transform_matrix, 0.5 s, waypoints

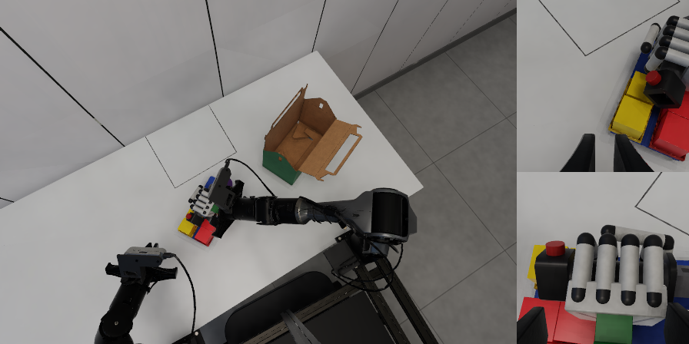R 303 34 162, 49 48 -73, 62 -78 -9, 65. L 273 218 220, 62 -42 -66, -56 -83 -1, 10. Camera 79 19 1038, 27 -16 -95, -51 -86 0
right matrix: 0.609 0.621 0.494 0.303 0.409 -0.779 0.475 0.034 0.680 -0.088 -0.728 0.162; gripper: 0.065
left matrix: 0.541 -0.564 0.625 0.273 -0.374 -0.826 -0.422 0.218 0.753 -0.006 -0.657 0.220; gripper: 0.010

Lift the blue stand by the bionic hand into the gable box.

right matrix: 0.698 0.524 0.487 0.306 0.427 -0.852 0.304 0.032 0.574 -0.004 -0.819 0.156; gripper: 0.082
left matrix: 0.551 -0.562 0.617 0.271 -0.372 -0.827 -0.422 0.219 0.747 0.003 -0.665 0.214; gripper: 0.009
